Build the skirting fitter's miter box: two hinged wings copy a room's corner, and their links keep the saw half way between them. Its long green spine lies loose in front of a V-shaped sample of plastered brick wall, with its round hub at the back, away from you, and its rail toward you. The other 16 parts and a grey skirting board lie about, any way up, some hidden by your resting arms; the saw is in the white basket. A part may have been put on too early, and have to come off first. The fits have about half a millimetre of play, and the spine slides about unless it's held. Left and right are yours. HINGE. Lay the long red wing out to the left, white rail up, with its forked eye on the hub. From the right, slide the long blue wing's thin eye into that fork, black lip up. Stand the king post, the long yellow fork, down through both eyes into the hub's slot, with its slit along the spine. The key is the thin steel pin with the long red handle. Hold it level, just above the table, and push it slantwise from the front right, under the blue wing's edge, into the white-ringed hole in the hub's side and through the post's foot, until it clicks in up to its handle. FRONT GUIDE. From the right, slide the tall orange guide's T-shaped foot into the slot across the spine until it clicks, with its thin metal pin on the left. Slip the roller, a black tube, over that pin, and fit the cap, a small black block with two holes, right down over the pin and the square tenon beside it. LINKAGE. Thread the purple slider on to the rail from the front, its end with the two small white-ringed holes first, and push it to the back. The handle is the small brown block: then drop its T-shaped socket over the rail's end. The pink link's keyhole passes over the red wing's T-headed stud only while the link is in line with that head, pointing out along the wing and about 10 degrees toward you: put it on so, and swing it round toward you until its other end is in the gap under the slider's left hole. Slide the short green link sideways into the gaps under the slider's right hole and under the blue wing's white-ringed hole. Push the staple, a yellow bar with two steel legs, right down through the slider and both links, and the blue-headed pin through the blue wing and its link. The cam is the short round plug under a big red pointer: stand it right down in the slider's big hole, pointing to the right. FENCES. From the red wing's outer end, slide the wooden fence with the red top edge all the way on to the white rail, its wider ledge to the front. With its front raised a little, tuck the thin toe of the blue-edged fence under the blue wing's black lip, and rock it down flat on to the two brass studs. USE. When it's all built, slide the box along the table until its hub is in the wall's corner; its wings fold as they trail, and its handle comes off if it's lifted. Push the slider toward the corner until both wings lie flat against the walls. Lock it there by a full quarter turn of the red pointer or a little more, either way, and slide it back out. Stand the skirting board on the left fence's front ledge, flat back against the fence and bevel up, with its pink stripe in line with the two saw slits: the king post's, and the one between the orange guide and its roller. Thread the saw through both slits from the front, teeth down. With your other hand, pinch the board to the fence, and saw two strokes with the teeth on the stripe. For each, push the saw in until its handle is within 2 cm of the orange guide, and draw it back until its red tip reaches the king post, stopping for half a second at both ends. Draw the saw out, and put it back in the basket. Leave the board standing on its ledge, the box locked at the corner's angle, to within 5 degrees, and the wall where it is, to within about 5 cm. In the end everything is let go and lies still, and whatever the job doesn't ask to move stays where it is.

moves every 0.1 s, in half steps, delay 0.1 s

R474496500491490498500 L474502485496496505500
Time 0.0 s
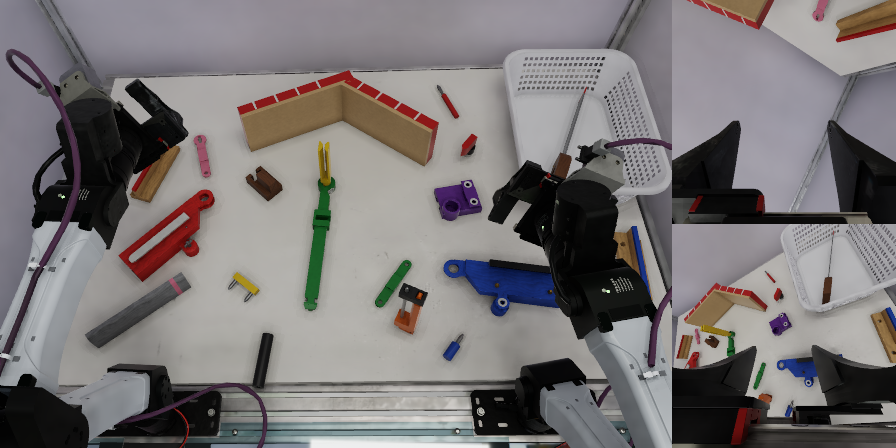C560 R567679366506542590592533478089 L424664391490537592414544473089

R449492504484482498500 L448504470493490509500
R445486503484480498500 L440502466491490511500
R442474503487480497500 L430498453489488514500
R446470498488482496500 L430498446488490516500
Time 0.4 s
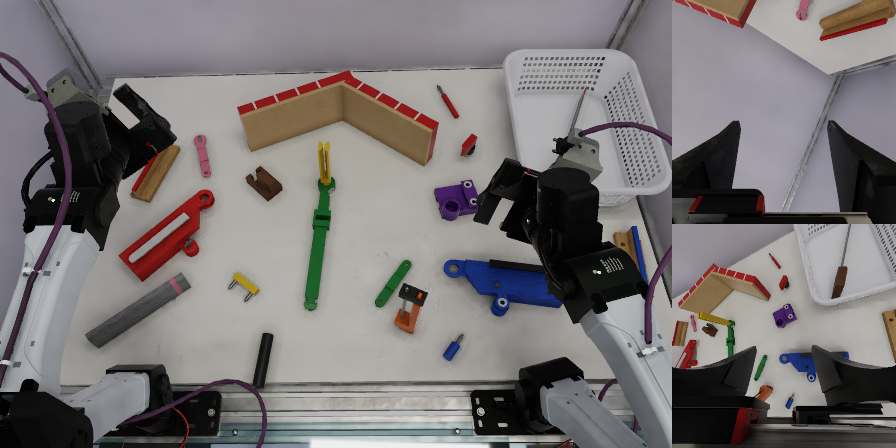C560 R562681367500550587594529483089 L419665389486540591415541468089

R438466495488480496500 L426500438485488516500
R435468495486480495500 L427496431484488518500
R441474492485482493500 L431496426484488518500
R443478489485484493500 L435494424484490518500
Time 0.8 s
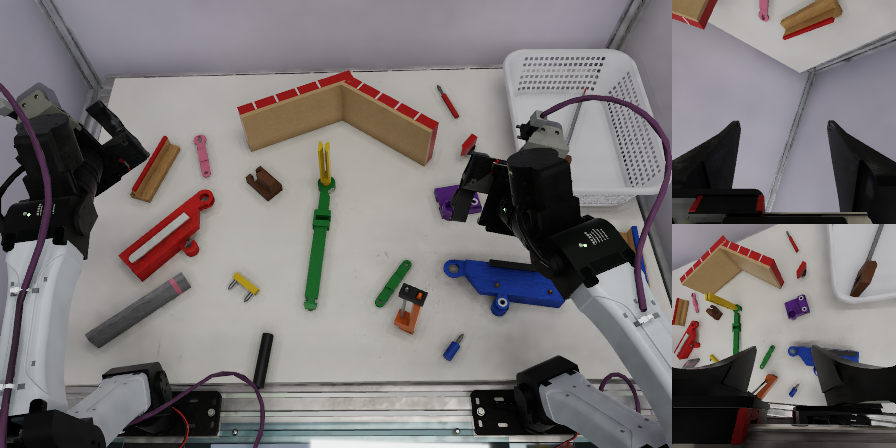C560 R550679367489559580597525495089 L406667380475546585415532458089

R443478486486484492500 L438492419485490516500
R441480485486484489500 L442490418483490515500
R442480483486484489500 L449490415483490515500
R443482482487484487500 L456492413482492514500
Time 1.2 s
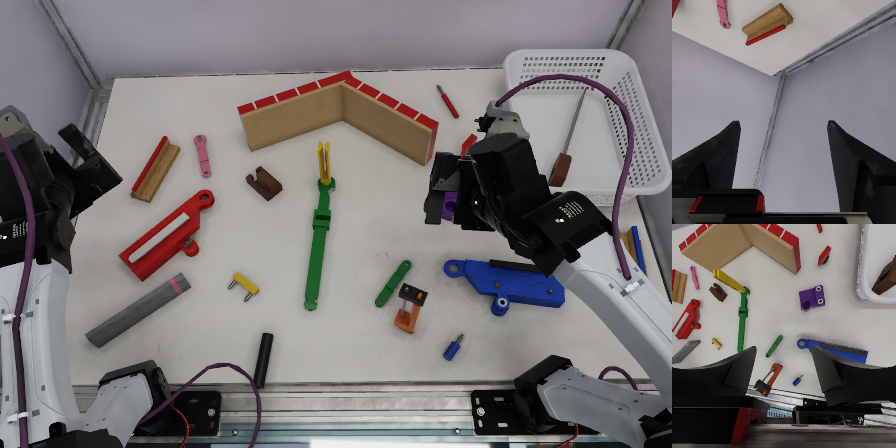C560 R539678365482567572598520505089 L396668368466552578417523449089

R444482477487484487500 L461490409482492514500
R446484476488484486500 L465488407482492514500
R442484470489484484500 L472488405481492511500
R442486468488484483500 L479490403480492510500
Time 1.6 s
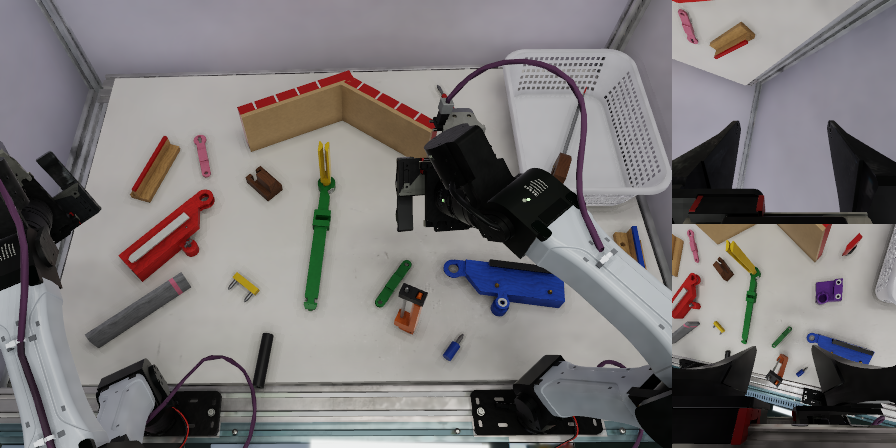C560 R528678361478574564597515517089 L389670355458558570420513441089

R446488468489484484500 L486492411481492508500
R452488468491486483500 L495492418484494508500
R460490467492488484500 L503492431485498506500
R464490467495488484500 L502490441488498506500
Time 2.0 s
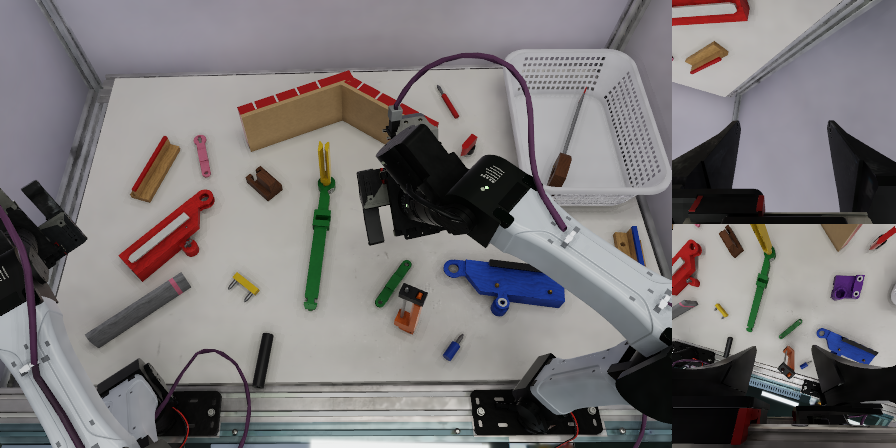C560 R517678356476580555596509528089 L386671341452563561424505435089

R472490474495492486500 L503488454491500505500
R482490481497496488500 L502486471495500504500
R487488485500498490500 L501484486
R491488485502498491500 L501480496
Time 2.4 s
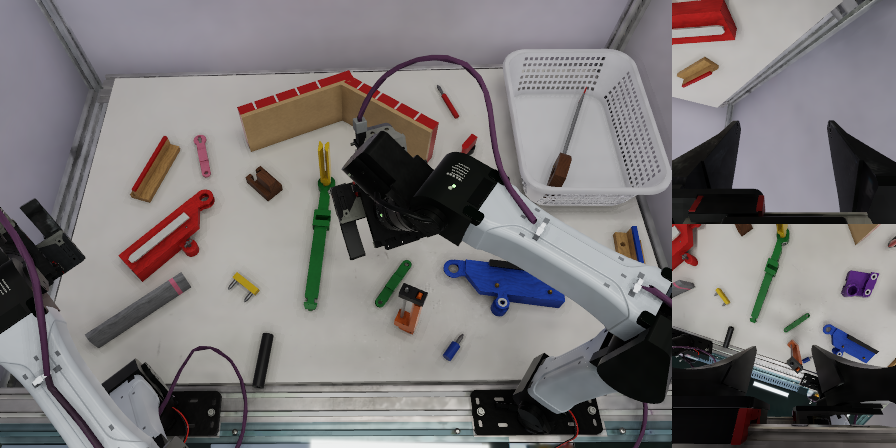C560 R511679351477584549593505535089 L387672335451566556425501434089

R493486487503498492500 L500478497504502505500
R492486491502500494500 L500476497505502506500
R492486494502500494500 L498476499505500506500
R492486494502500494500 L497480500
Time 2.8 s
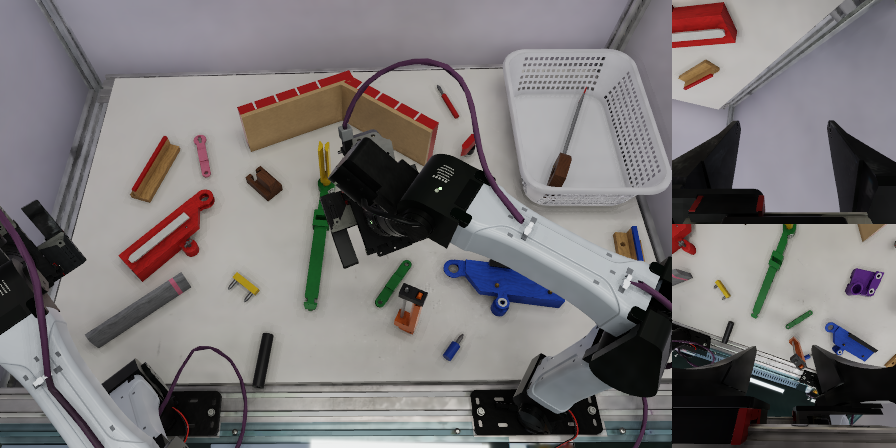C560 R508679349478585547592502539089 L387672334451566556425500434089

R495486494504500495500 L498486499
R498484496 L498494499
R503484500505504496500
R505484504506504499500
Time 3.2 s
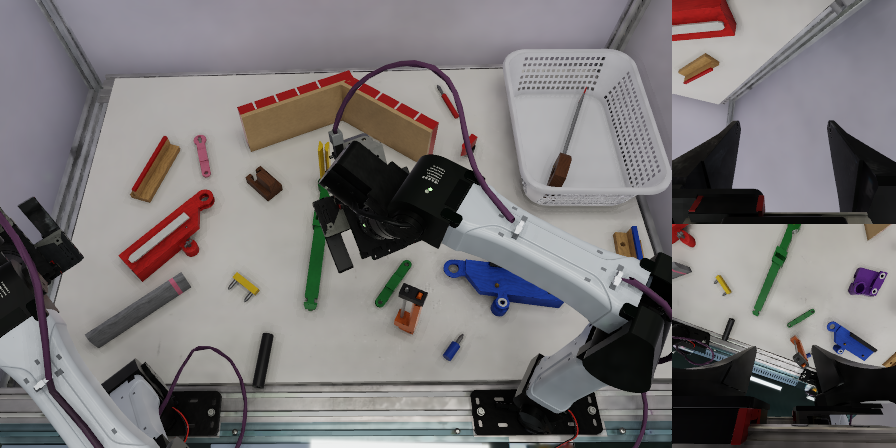C560 R507679347479586546591501541089 L387670334450565558425500434089

R504484505506504499500
R504486505506504499500
R504486505506504499500
R502486504506504499500
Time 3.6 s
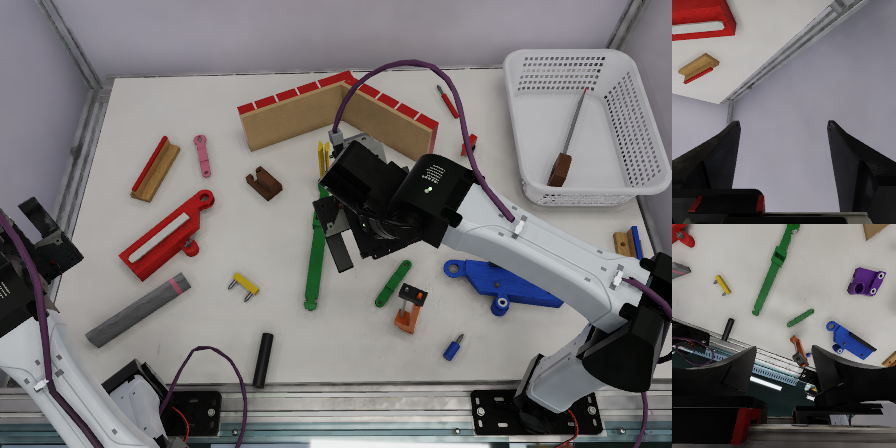C560 R507679347479586546592501540089 L387670334450565558425500434089

R502490501
R502496501
hold
hold
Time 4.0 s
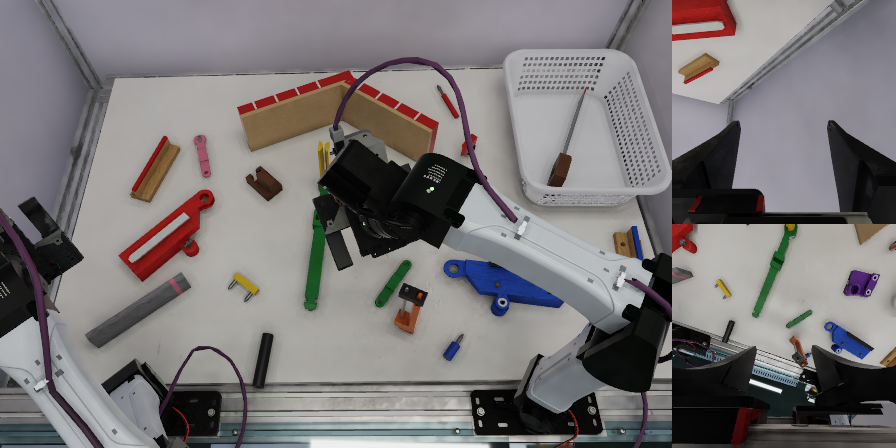C560 R507677348480585548592500539089 L387670334450565558425500434089

hold
hold
R472498514500492503500
R445494526504482505500
R443494524502482507500
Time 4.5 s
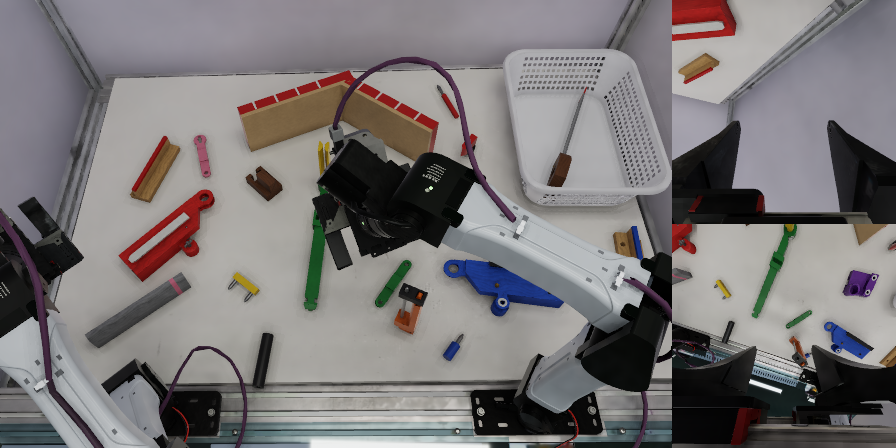C560 R507677348480585549592499539089 L387670334450565558425500434089

R430494529503476510500
R418490530505472514500
R406484536506468515500
R399488539508466516500
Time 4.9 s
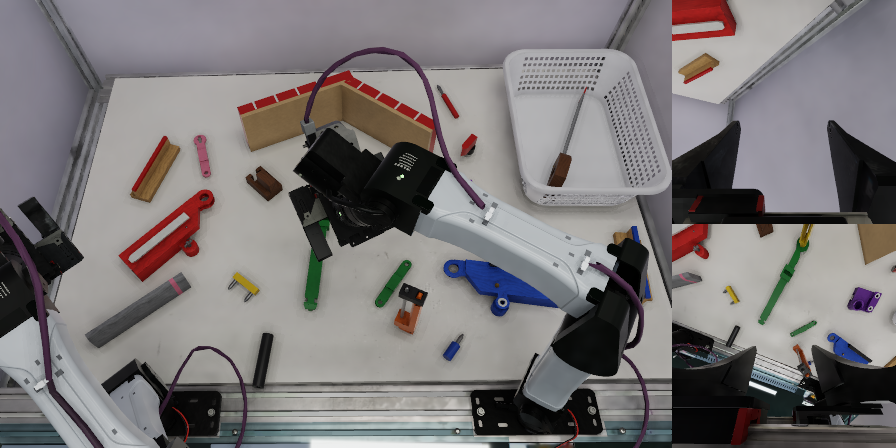C560 R497677353476584548589499546089 L387670334450565558425500434089

R400490541509464517500
R401488540509464517500
R400486541511462519500
R394484542513460520500
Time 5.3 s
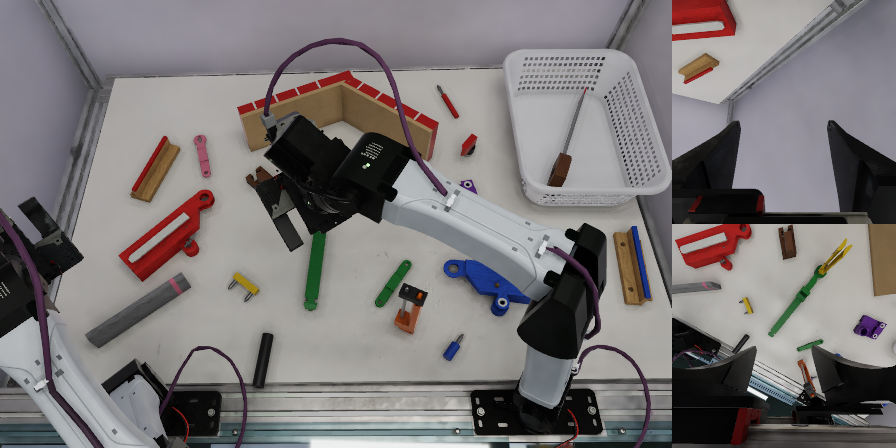C560 R486678358468582547583500556089 L387670334450565558425500434089

R400486541514462521500
R401488543515462519500
R410486541515464519500
R418482538515468519500
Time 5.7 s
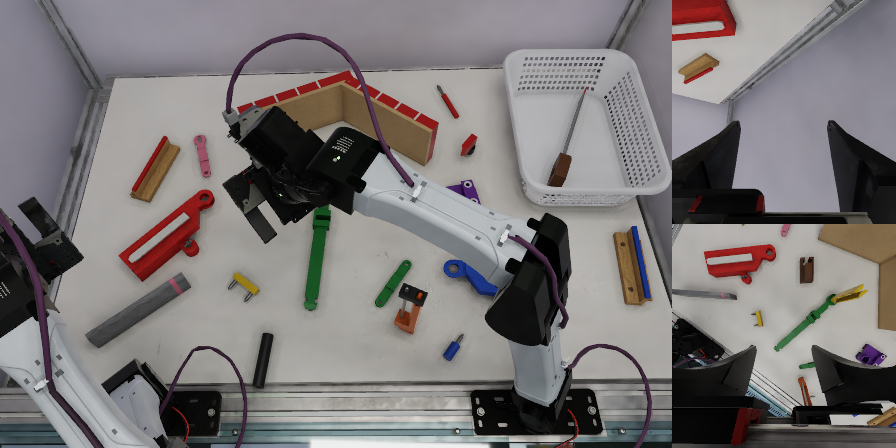C560 R473679363457579545573501568089 L387670334450565558425500434089

R430482535514472518500
R441482528512476517500
R448480525511478516500
R454480523509480515500
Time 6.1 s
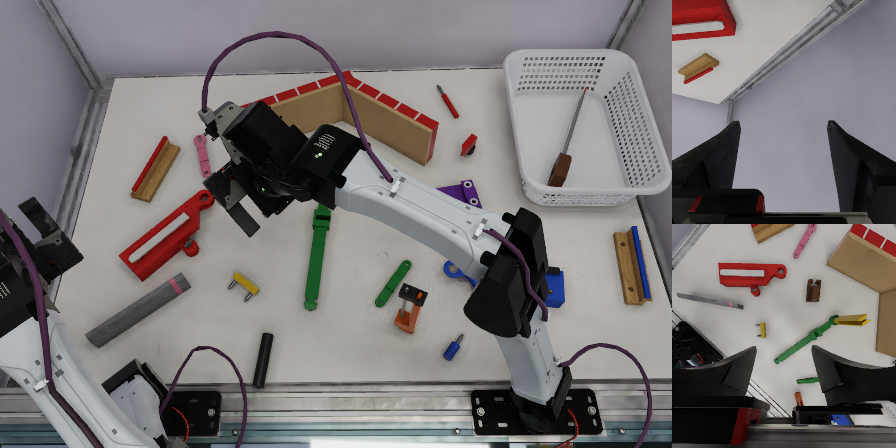C560 R464679367450575544566499575089 L387670334450565558425500434089

R458482521509482515500
R463482519507484513500
R465484519507486513500
R464484517507486513500
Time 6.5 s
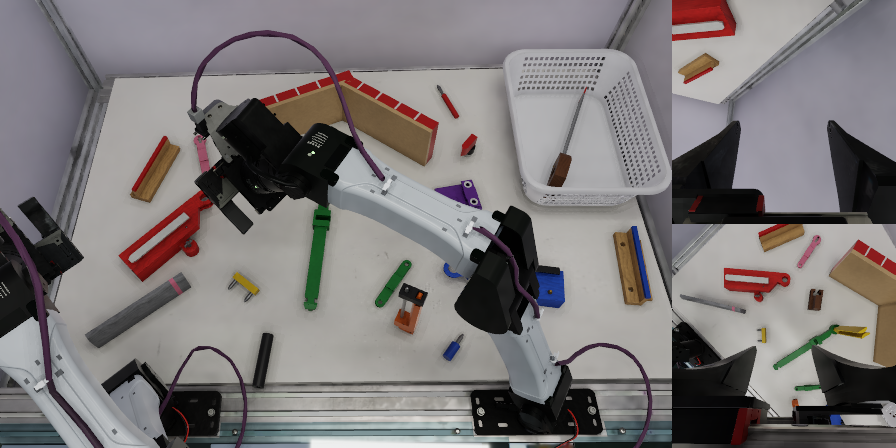C560 R460679369447573543562498579089 L387670334450565558425500434089

R467484517507486513500
R472482514506488512500
R477480513505488514500
R479480511503490512500
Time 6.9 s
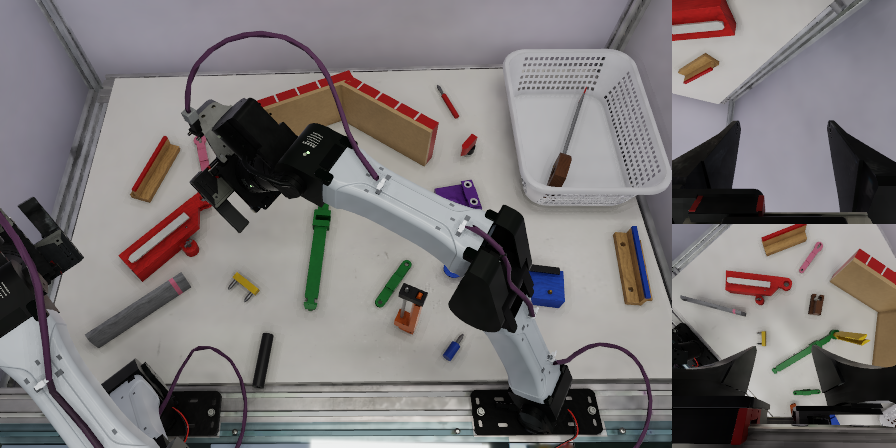C560 R458680370445572543559497580089 L387670334450565558425500434089

R481482511503490512500
R483482509503492512500
R483484509503492510500
R487486507503494510500
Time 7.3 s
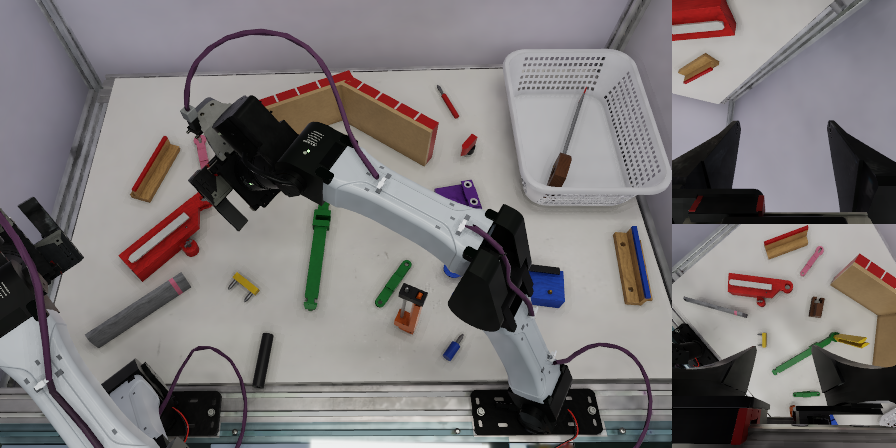C560 R457679371443570542558498581089 L387670334450565558425500434089

R489490504502496507500
R493494502
hold
hold
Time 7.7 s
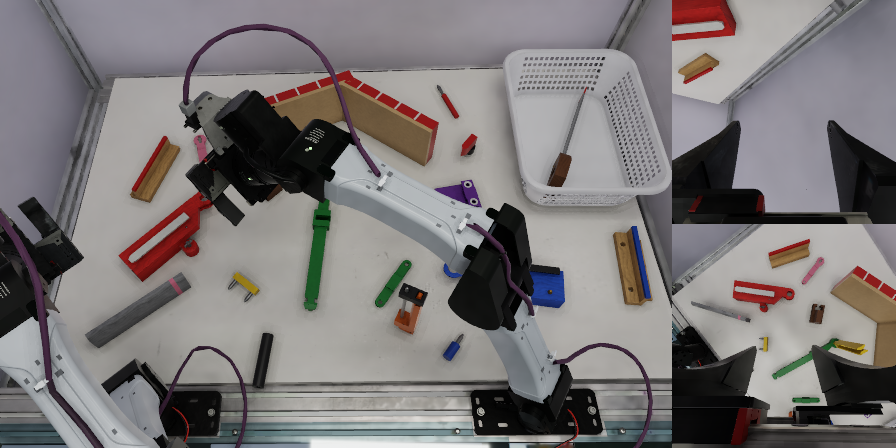C560 R455677372439567542556500583089 L387670334450565558425500434089

R504504498
R505504496
R505504496
R504504498
R504504498
R504504498
R504504498
R504504498
hold
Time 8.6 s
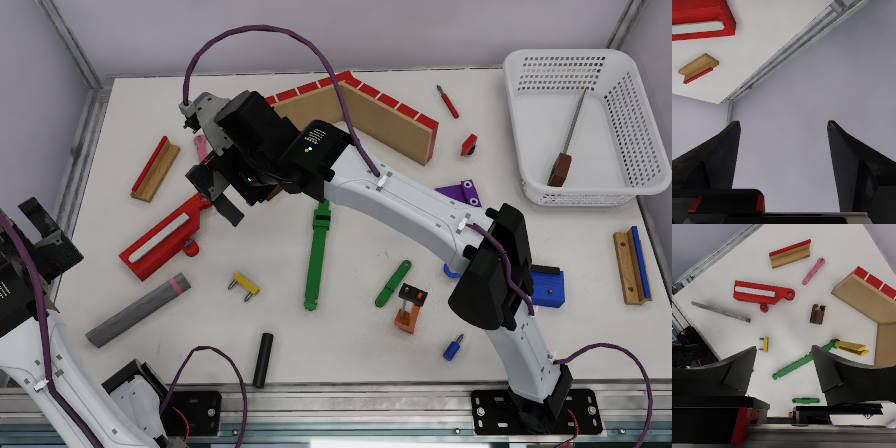C560 R455678372439567542556500583089 L387670334450565558425500434089

hold
R501496498
R501496498
R506504512503508500460
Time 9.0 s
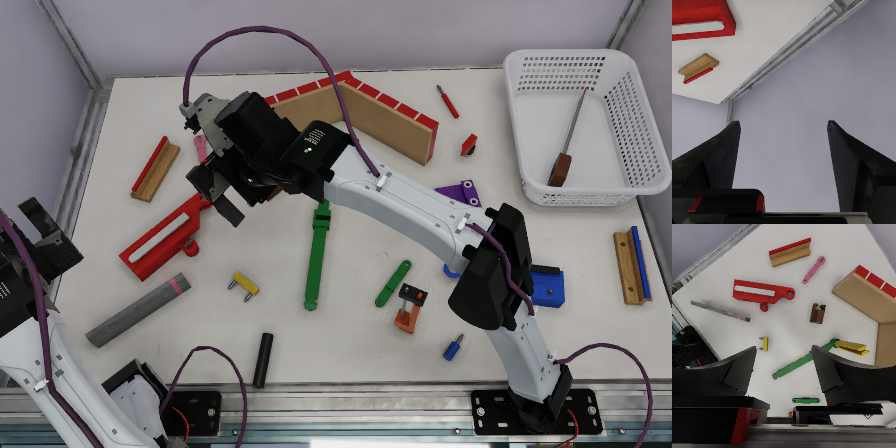C560 R455678372439568541556500583089 L387670334450565558425500434089

R509514527504518501460
R516524548509532502464
R521526567512544504491
R527520579517552508494
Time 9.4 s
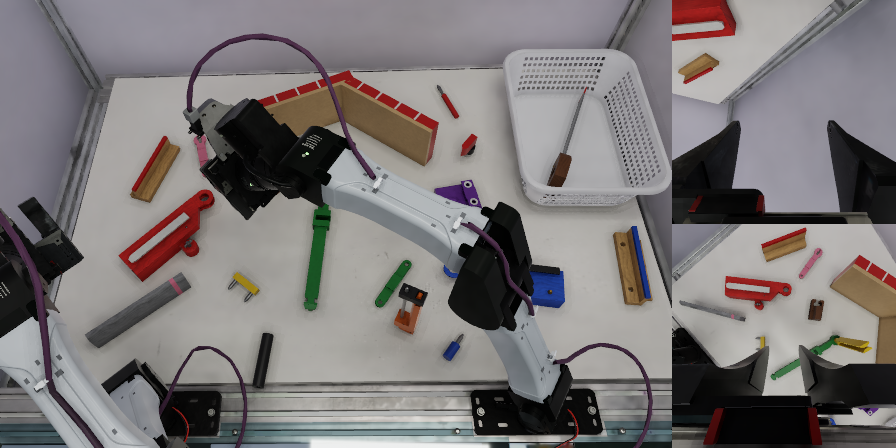C560 R457683374444569545561498579045 L387670334450565558425500434089

R531514587521556512500
R537512587523560513500
R539508583525560514500
R542498580528560516500
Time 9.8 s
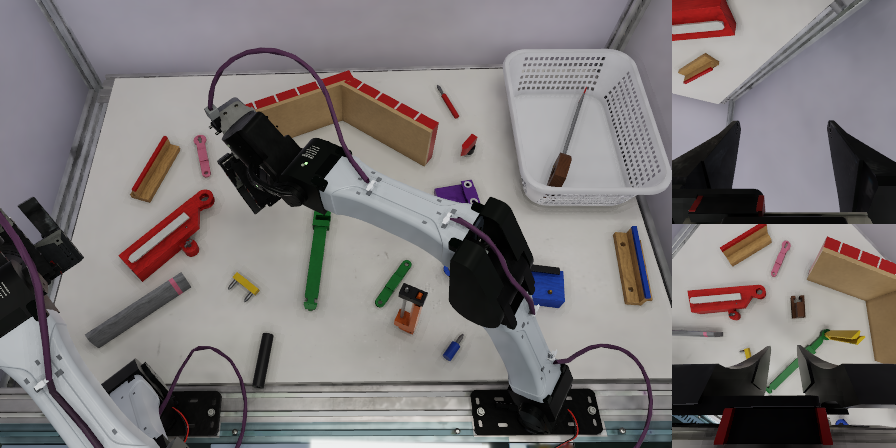C560 R462691383457567560577493563042 L387670334450565558425500434089

R546496578529560518500
R552496573531560519500
R556494571531560522500
R561490565531560522500
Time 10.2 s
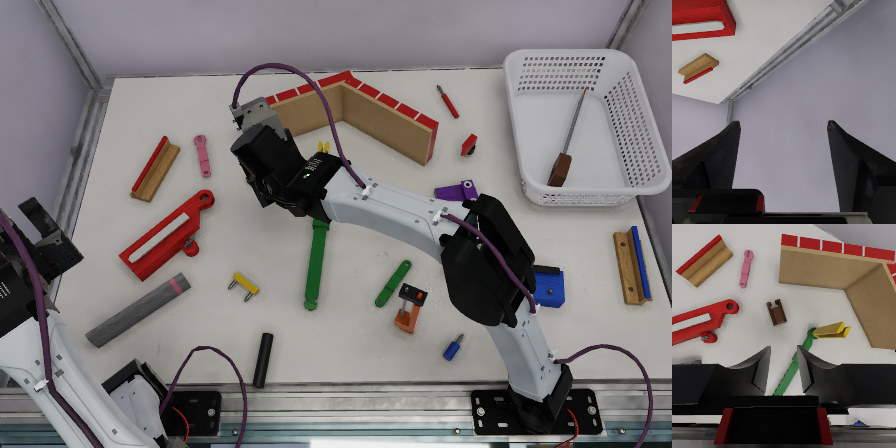C560 R468698391472560575590489542042 L387670334450565558425500434089

R562482561533560523500
R566478556536560523500
R565478547536556523500
R553474539530546520500
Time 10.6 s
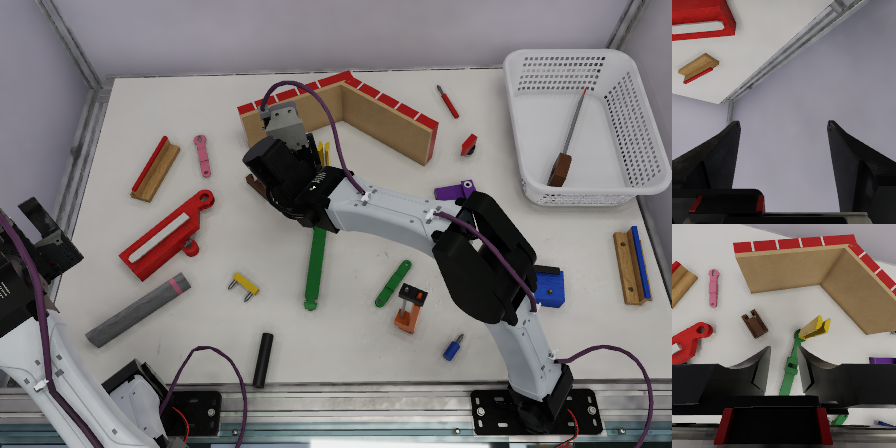C560 R477702398489550586598490519042 L387670334450565558425500434089

R547472531528540519500
R541468529527534518500
R540476523523532516500
R538478519520528513500
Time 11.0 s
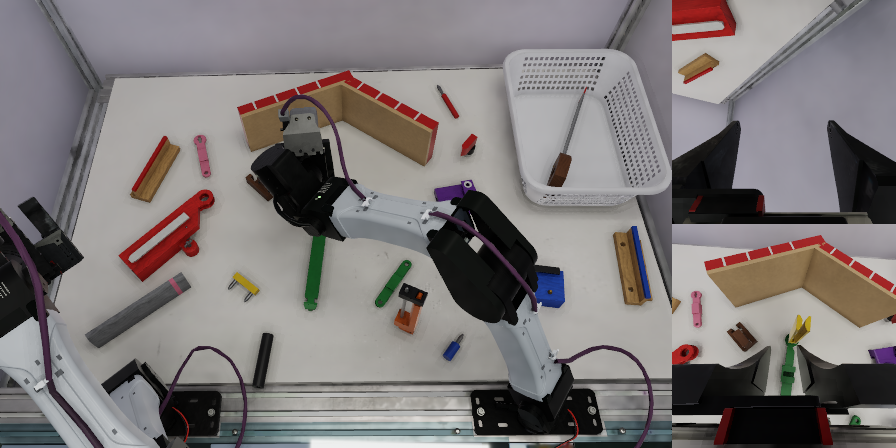C560 R483704401500542591600494503042 L387670334450565558425500434089

R528478516517522511500
R522482514514518508500
R517488511512514507500
R515494509511512506500
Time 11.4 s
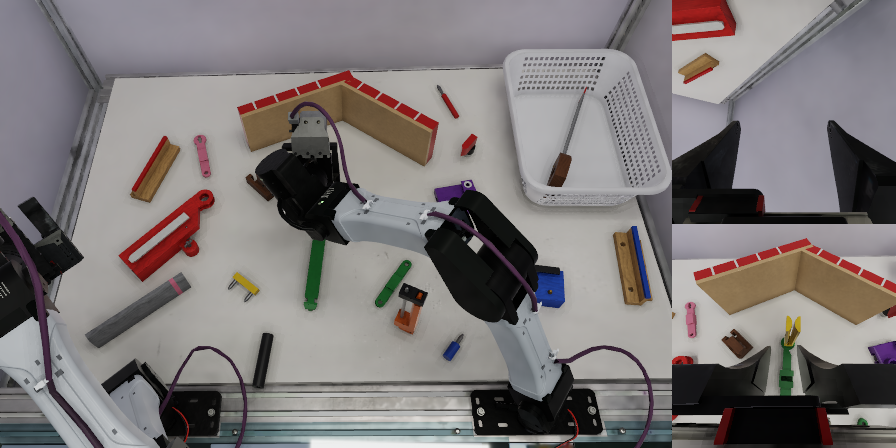C560 R485705402504538592600496497042 L387670334450565558425500434089

R517500508508512503500
R514496508508510503500
R514492508508510503500
R512494507506510502500
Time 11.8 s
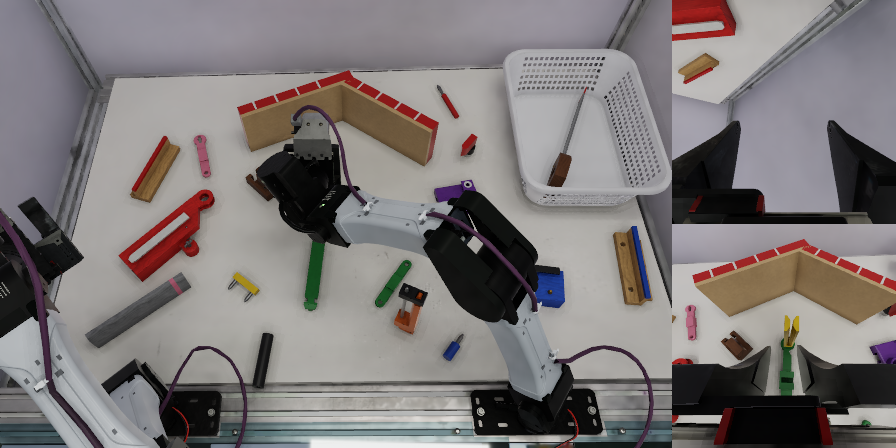C560 R485705402505536593600498495042 L387670334450565558425500434089

R515494507504510501500
R512492507504510501500
R512492507504508501500
R512494507504508501500
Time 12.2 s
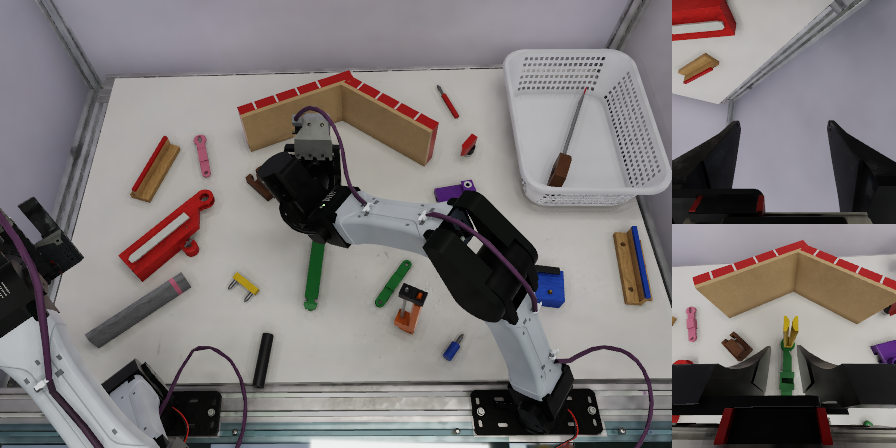C560 R486705403506536593600499494042 L387670334450565558425500434089

R508496506503506500500
R505496504
hold
hold
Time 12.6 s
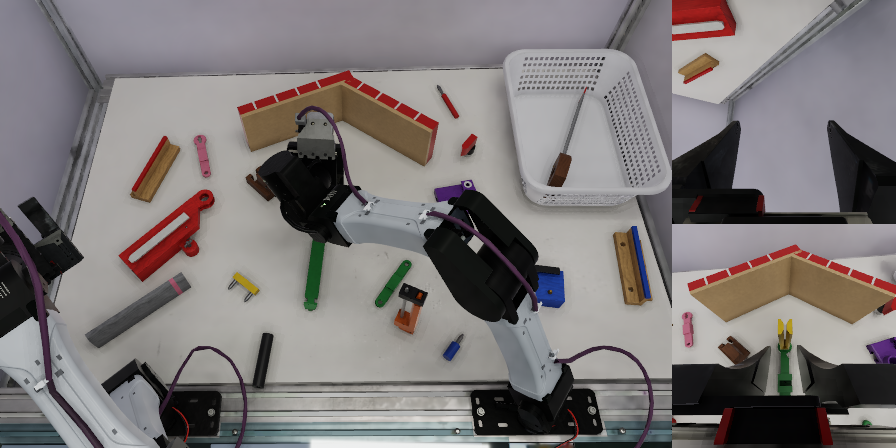C560 R487704403509534594600499491042 L387670334450565558425500434089

hold
R496500499
R496500499
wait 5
R497510513500498503500
R498520522502496504500
R499524524504496505500
R500534523
